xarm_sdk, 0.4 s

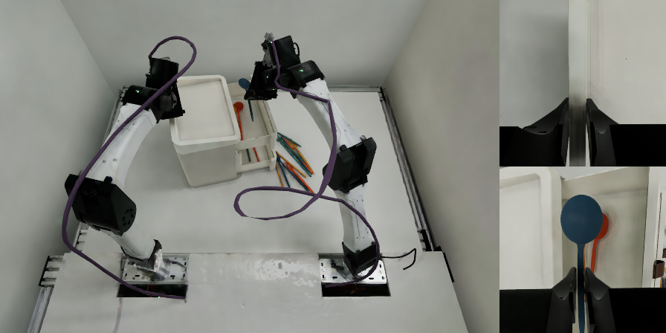R 475 15 270, 52 55 -65, 23 -83 -51, 6. L 415 254 262, 69 18 -70, 25 -97 0, 15. Camera -175 12 950, 50 0 -87, 1 -100 0
right.set_servo_cartesian([475.1, 14.9, 270.2, -141.9, -34.0, -8.3])
right.set_gripper_position(57)
left.set_servo_cartesian([414.7, 254.3, 262.2, -179.7, -45.4, 14.2])
left.set_gripper_position(144)

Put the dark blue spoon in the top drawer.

right.set_servo_cartesian([475.2, 41.6, 216.9, -142.8, -34.0, -9.6])
right.set_gripper_position(0)
left.set_servo_cartesian([415.9, 254.5, 255.4, -179.6, -44.1, 14.5])
left.set_gripper_position(0)
